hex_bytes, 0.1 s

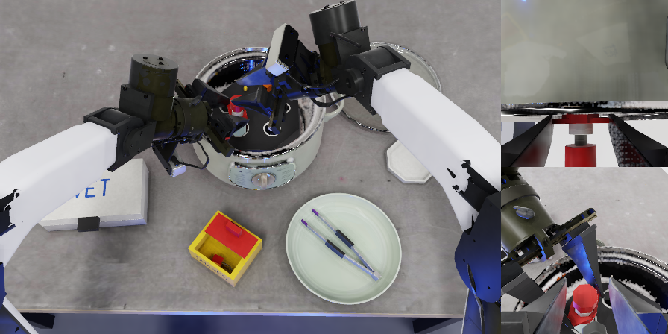R -18 559 430, -85 50 18, 20 -1 98, 35. L -27 611 428, 69 56 46, -56 1 83, 44. Camera 754, 0 88 47, 100 0 0

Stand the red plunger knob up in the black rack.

7F68038068008008009CA800800800800800800A9A
